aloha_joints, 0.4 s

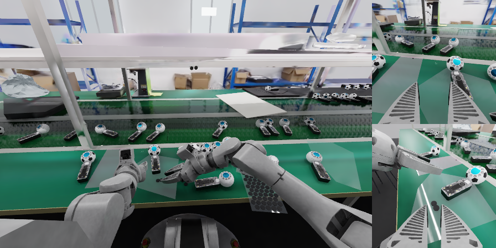R joints -64 -29 -38 -111 10 -48 45, 227 116 38, 21 76 -62, 96 -27 -1, 32. L joints 108 -7 6 -145 -1 62 20, 257 253 78, 82 20 -53, 24 -97 0, 72. Base. Camera -242 23 573, 87 1 -49, 1 -100 0
[1.892, -0.130, 0.105, -2.537, -0.019, 1.088, 0.343, 0.60, -1.116, -0.512, -0.662, -1.933, 0.182, -0.834, 0.779, 0.26, 0.000, 0.000, 0.000]

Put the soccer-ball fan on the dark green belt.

[1.892, -0.130, 0.105, -2.537, -0.019, 1.088, 0.343, 0.60, -1.095, -0.458, -0.703, -1.857, 0.160, -0.803, 0.757, 0.27, 0.000, 0.000, 0.000]
